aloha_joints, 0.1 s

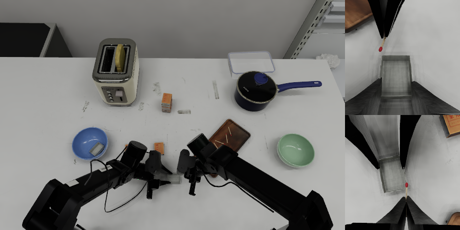R joints 43 97 67 -42 -16 -32, 241 -29 42, 9 42 -90, 98 -22 0, 0. L joints -31 91 40 -3 44 48, 230 35 15, -3 -81 -59, -100 2 1, 33. Camera -14 23 902, 50 0 -87, 0 -100 1
[-0.544, 1.595, 0.703, -0.046, 0.762, 0.834, 0.38, 0.745, 1.693, 1.174, -0.734, -0.279, -0.553, 0.00]

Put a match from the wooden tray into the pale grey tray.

[-0.544, 1.595, 0.703, -0.045, 0.762, 0.834, 0.36, 0.851, 1.719, 1.178, -0.650, -0.256, -0.428, 0.00]
